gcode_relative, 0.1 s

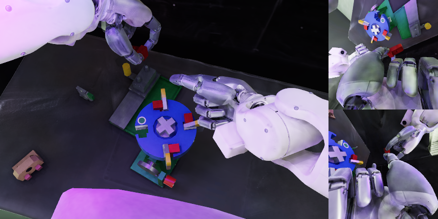R 448 40 316, 4 99 -15, -40 15 91, 41, tips -48 -68 201, -44 -116 201, -21 -75 99, -2 -79 92, 15 -87 82. L 484 117 340, -16 -15 -98, 99 -9 -14, 15, tips -42 85 194, -42 110 196, -20 75 102, 0 77 96, 19 83 84. Camera 187 3 796, 38 9 -92, 24 -97 0

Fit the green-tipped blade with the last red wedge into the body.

T1 G91 G1 X0.6 Y0.5 Z0.6 A0.2 B0.9 C-0.9 S43.2
T2 G91 G1 X2.2 Y-2.8 Z4.2 A0.0 B0.2 C0.9 S0.0
